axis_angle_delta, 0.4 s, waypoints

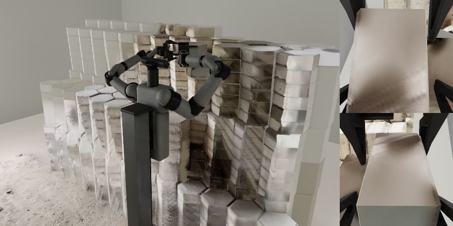R 453 137 1426, 76 65 1, -1 0 100, 89. L 481 204 1423, 48 -88 3, 1 -2 -100, 90. Base. Camera -1118 -1108 1740, 71 61 -34, 65 -76 0

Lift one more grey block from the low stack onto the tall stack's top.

right position: -0.1 0.1 0.3; rotation: -0.38 -0.83 0.41 0.2; gripper: 9.0
left position: 0.2 -0.3 0.0; rotation: 0.75 0.61 -0.26 1.3
base: 0.0 0.0 0.0
